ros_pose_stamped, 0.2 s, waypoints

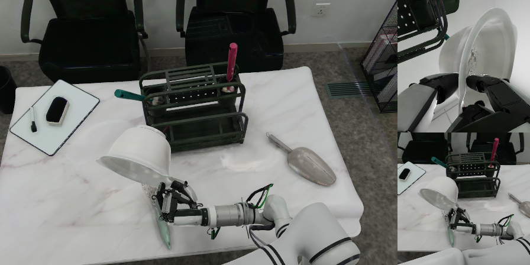R 390 -50 196, 84 -49 24, 45 87 20, 5, tips 30 77 156, 28 107 163, 8 89 98, -11 88 90, -30 88 85. Camera 135 215 1081, 25 -45 -86, -88 -48 0
pose: {position: {x: 0.3904, y: -0.0504, z: 0.1957}, orientation: {x: 0.223, y: 0.575, z: -0.128, w: 0.777}}
gripper: {position: 0.0050}
thumb: {thumb_x: 0.0301, thumb_y: 0.0768, thumb_z: 0.1557}
index: {index_x: 0.0280, index_y: 0.1067, index_z: 0.1627}
middle: {middle_x: 0.0083, middle_y: 0.0888, middle_z: 0.0979}
ring: {ring_x: -0.0109, ring_y: 0.0877, ring_z: 0.0896}
little: {little_x: -0.0300, little_y: 0.0877, little_z: 0.0847}

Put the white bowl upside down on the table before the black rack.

pose: {position: {x: 0.3535, y: -0.0822, z: 0.1875}, orientation: {x: 0.104, y: 0.546, z: -0.206, w: 0.805}}
gripper: {position: 0.0000}
thumb: {thumb_x: 0.0301, thumb_y: 0.0767, thumb_z: 0.1557}
index: {index_x: 0.0282, index_y: 0.1075, index_z: 0.1631}
